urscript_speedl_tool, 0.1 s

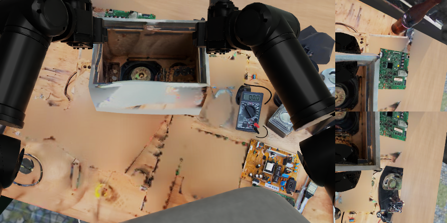R 99 788 510, -5 89 46, 100 5 0, 9. L -193 770 510, -3 89 46, 100 4 0, 10. Camera 975, 0 93 36, 100 0 0

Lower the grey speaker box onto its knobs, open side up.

speedl(in_tool([0.009, -0.002, 0.012, 0.01, -0.02, -0.01]), a=5) # right
rq_move(255) # right
speedl(in_tool([0.009, 0.002, 0.013, 0.00, 0.00, 0.00]), a=5) # left
rq_move(255) # left
